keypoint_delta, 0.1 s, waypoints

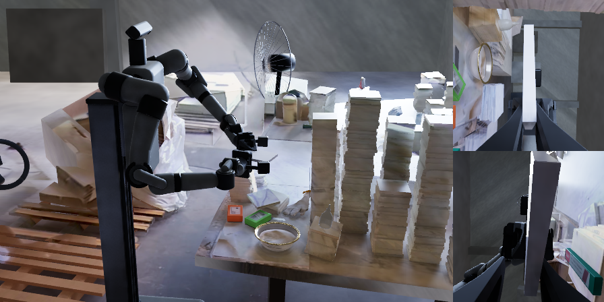R 83 667 1772, 36 0 93, 0 100 0, 31. L 108 674 1845, 41 2 -91, 2 -100 -1, 10. Camera 881, 0 34 94, 100 0 0

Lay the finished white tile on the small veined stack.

R489508459499497500499507499 L499502509498507500499486499
